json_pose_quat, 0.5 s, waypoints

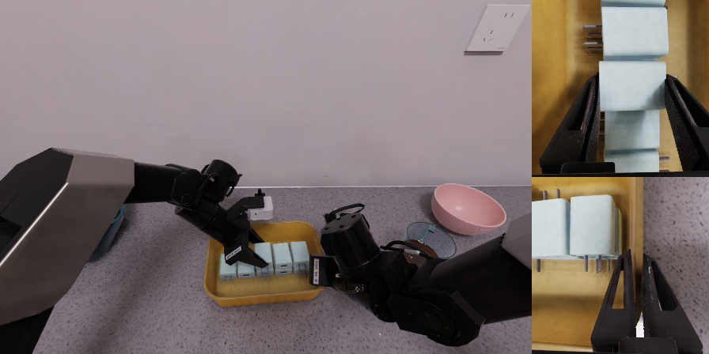R 372 -88 61, 66 15 -73, 5 -99 -16, 7. L 403 37 48, -5 -66 -75, -99 -7 14, 49. Camera 120 31 489, 77 -1 -64, -1 -100 0
{"right": {"position": [0.372, -0.088, 0.061], "rotation": [0.084, -0.931, 0.004, -0.356], "gripper": 0.007}, "left": {"position": [0.403, 0.037, 0.048], "rotation": [0.284, 0.701, -0.619, 0.212], "gripper": 0.049}}

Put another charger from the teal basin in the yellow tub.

{"right": {"position": [0.372, -0.088, 0.060], "rotation": [0.083, -0.932, -0.001, -0.353], "gripper": 0.001}, "left": {"position": [0.402, 0.037, 0.047], "rotation": [0.285, 0.703, -0.617, 0.209], "gripper": 0.064}}
